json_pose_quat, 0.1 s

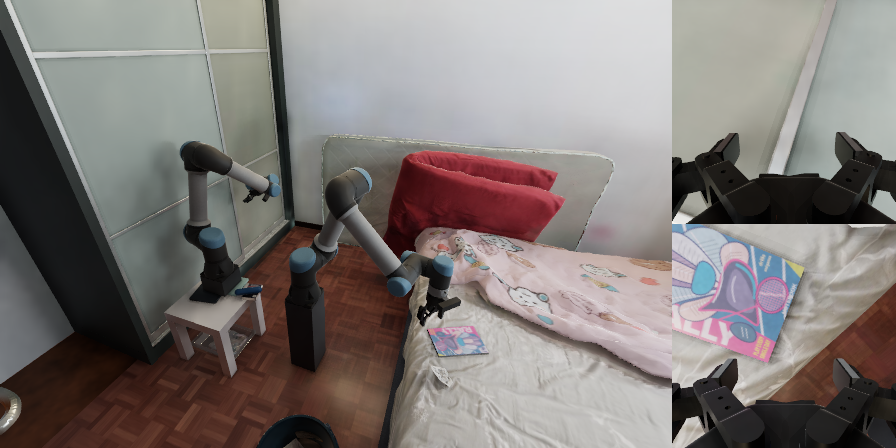R 2 -829 510, -1 1 -100, -74 68 1, 85. L 532 426 629, 11 82 -56, -94 -9 -32, 85. Camera -994 -804 1485, 81 32 -49, 37 -93 0
{"right": {"position": [0.002, -0.829, 0.510], "rotation": [0.002, 0.402, -0.916, -0.004], "gripper": 0.085}, "left": {"position": [0.532, 0.426, 0.629], "rotation": [0.406, -0.701, 0.539, 0.232], "gripper": 0.085}}

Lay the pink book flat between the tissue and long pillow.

{"right": {"position": [0.060, -0.865, 0.509], "rotation": [-0.002, 0.376, -0.927, 0.000]}}
